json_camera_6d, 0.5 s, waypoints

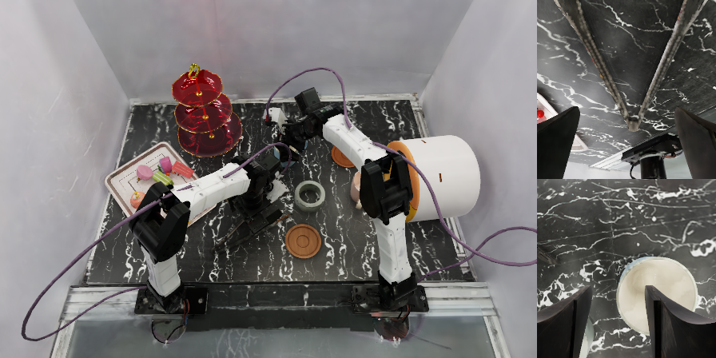R 44 -90 1029, -67 26 69, 17 -86 49, 53. L -69 124 967, 2 50 87, 60 68 -41, 94. Camera 965, -3 -50 -86
{"right": {"position": [0.044, -0.090, 1.029], "rotation": [-0.720, -0.447, -0.531, 0.170, -0.855, 0.490], "gripper": 0.053}, "left": {"position": [-0.069, 0.124, 0.967], "rotation": [0.797, -0.533, 0.286, 0.604, 0.683, -0.411], "gripper": 0.094}}

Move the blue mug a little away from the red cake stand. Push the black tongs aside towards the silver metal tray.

{"right": {"position": [0.042, -0.082, 1.048], "rotation": [-0.723, -0.446, -0.528, 0.172, -0.856, 0.488], "gripper": 0.000}, "left": {"position": [-0.063, 0.151, 1.010], "rotation": [0.781, -0.546, 0.301, 0.624, 0.671, -0.400], "gripper": 0.054}}
